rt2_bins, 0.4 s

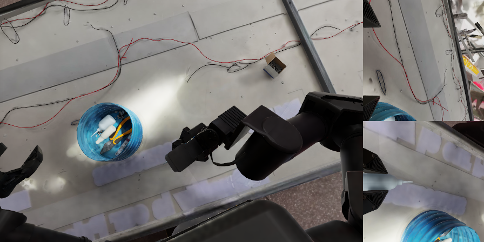R 195 1 124, -11 46 -88, 96 28 3, 27. L 371 442 156, 74 -30 -60, -37 -93 1, 103. Camera 206 -7 755, 14 -5 -99, -30 -95 0

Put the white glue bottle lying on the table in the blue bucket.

0 190 191 152 138 116 97 220 128 128 128 128 128 128 0
